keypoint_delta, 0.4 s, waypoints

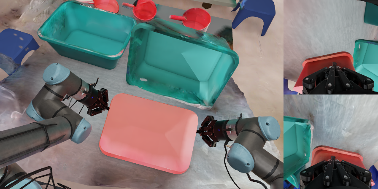R 317 823 358, -41 86 30, 4 35 -94, 0. L -78 821 453, 51 85 9, 46 -36 82, 0. Camera 956, 7 84 54, 100 -9 0

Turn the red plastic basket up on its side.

R498496498500497504499495513 L501493497502497506502499507
